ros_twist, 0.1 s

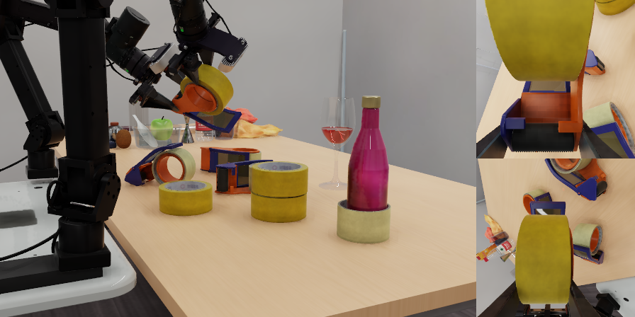R 289 -11 261, 37 56 -75, -69 -37 -62, 43. L 285 103 203, 72 -35 -60, -69 -36 -63, 60. Camera -103 -1048 288, 41 89 -18, 91 -42 0

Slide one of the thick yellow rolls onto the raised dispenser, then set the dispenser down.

right_twist: {linear: {x: -0.005, y: 0.005, z: 0.003}, angular: {x: 0.00, y: 0.02, z: 0.02}}
right_gripper: {position: 0.082}
left_twist: {linear: {x: -0.003, y: 0.005, z: -0.009}, angular: {x: 0.02, y: 0.02, z: 0.00}}
left_gripper: {position: 0.019}
